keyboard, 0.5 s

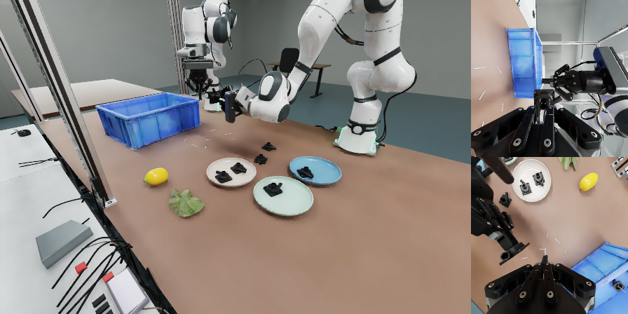R -169 229 984, -1 100 -1, -97 -1 -24, 2. L -83 228 957, -73 1 68, 0 -100 1, 18. Camera 479, 0 49 87, 100 0 0

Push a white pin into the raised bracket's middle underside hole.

R> r1 x2 L> d1 x18
